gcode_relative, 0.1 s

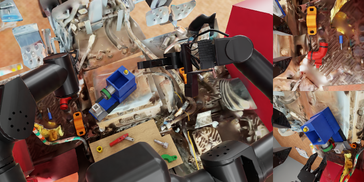R 474 -215 330, 51 62 -59, -21 76 61, 42. L 553 62 189, 13 -1 -99, 99 -9 13, 49. Camera 7 4 1167, 41 -16 -90, -38 -93 0

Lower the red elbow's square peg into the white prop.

T1 G91 G1 X0.0 Y0.0 Z0.0 A0.0 B0.0 C0.0 S41.5
T2 G91 G1 X8.0 Y2.6 Z-12.7 A-0.2 B-0.9 C-0.5 S48.0
